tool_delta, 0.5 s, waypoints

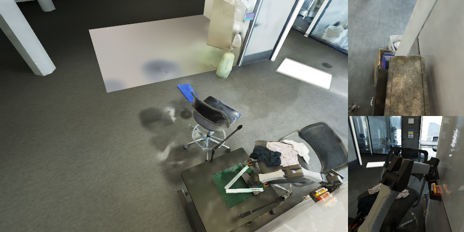R 1332 1501 486, 83 53 16, 36 -31 -88, 49. Camera 1658, 0 76 65, 100 0 0

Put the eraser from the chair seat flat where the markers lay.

R499495500500499500486
